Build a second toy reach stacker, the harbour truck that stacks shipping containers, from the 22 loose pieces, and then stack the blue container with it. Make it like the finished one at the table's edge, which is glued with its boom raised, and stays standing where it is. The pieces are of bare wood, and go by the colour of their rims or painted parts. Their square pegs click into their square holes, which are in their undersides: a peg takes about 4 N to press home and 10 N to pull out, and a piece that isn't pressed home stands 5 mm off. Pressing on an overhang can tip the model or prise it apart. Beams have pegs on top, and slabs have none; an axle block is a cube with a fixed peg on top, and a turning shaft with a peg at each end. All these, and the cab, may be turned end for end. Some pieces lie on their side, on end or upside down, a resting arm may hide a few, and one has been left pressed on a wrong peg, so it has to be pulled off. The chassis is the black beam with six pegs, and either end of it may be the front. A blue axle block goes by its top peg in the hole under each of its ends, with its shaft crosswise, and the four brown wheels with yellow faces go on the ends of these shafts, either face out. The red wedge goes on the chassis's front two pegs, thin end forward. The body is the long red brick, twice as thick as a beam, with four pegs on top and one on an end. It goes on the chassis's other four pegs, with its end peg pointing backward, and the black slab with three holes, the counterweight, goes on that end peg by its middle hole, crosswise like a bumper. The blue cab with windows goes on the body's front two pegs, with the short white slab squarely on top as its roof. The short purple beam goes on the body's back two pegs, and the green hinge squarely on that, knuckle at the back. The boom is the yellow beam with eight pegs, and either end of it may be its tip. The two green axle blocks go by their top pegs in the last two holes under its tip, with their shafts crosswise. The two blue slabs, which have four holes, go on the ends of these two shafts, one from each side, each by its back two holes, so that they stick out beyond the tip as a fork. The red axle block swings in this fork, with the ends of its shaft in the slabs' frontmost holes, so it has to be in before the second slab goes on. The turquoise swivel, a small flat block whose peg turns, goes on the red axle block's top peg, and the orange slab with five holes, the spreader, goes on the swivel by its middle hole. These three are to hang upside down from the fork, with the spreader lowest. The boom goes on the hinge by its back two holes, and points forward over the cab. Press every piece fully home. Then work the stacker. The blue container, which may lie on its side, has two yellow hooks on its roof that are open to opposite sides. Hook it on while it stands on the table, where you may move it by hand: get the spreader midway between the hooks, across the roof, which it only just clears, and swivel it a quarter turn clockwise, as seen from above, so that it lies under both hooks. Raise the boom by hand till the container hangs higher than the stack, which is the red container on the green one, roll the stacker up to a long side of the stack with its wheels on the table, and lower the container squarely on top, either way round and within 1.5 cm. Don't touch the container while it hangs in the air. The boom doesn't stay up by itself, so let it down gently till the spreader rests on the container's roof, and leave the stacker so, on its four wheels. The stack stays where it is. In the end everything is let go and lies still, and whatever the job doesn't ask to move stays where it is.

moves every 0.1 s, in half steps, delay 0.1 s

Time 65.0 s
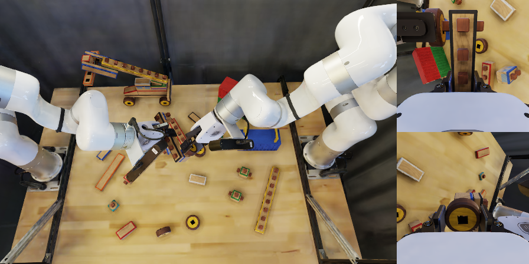C564 R489696327438571468564570531051e615600343 L473700342563571533563429533031e351599325

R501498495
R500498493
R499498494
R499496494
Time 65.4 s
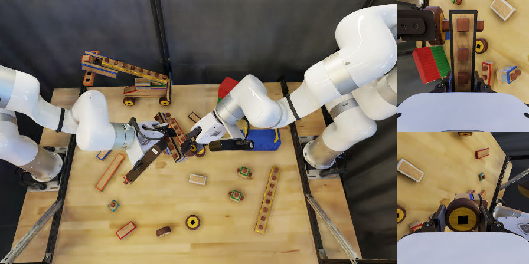C564 R489696326438572468565570531051e615600343 L473700342563571533563429533031e351599325

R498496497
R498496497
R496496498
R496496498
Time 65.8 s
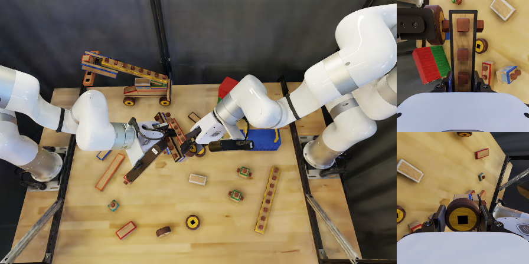C564 R489696326438572467565570531051e615600343 L473700342563571533563429533031e351599325

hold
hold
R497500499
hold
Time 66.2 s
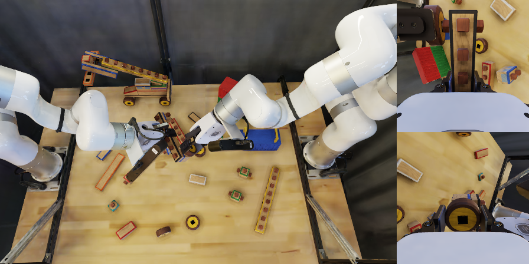C564 R488695326438572467564570531051e615600343 L473700342563571533563429533031e351599325

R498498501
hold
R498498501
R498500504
